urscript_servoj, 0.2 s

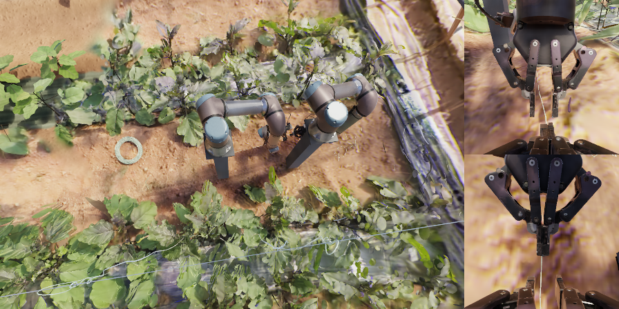R joints -168 27 59 -200 -98 -170, -216 267 190, 5 41 -91, 100 0 6, 27. L joints 200 26 85 -147 -75 14, -221 319 196, 3 -82 -57, -100 0 -5, 2. Camera 475 -292 2102, -30 4 -95, 14 99 0
servoj([-2.9379, 0.4725, 1.0302, -3.4857, -1.7083, -2.9669]) # right
rq_move(178) # right
servoj([3.4860, 0.4488, 1.4895, -2.5632, -1.3170, 0.2524]) # left
rq_move(251) # left

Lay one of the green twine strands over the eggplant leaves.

servoj([-2.9441, 0.3399, 1.3192, -3.6102, -1.7338, -2.9669]) # right
rq_move(179) # right
servoj([3.4545, 0.4205, 1.3756, -2.4212, -1.3369, 0.2253]) # left
rq_move(255) # left
